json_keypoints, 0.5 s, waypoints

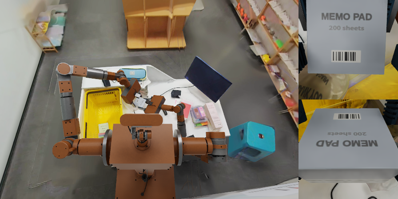R 380 14 256, 39 78 -49, 89 -45 -1, 75. L 397 55 279, -15 -30 -94, -90 44 0, 88. Camera -176 -23 1370, 47 -1 -88, -1 -100 1
{"right": {"points": [334.0, -79.7, 314.7, 337.9, 35.5, 256.9, 422.5, -6.7, 255.8]}, "left": {"points": [415.4, 91.0, 391.5, 348.7, 78.2, 278.7, 445.9, 31.2, 278.3]}}

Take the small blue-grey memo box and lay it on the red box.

{"right": {"points": [331.4, -120.4, 318.1, 352.5, -14.2, 259.7, 400.9, -37.7, 259.3]}, "left": {"points": [423.9, 109.9, 447.8, 357.8, 95.6, 334.8, 455.7, 49.9, 335.0]}}
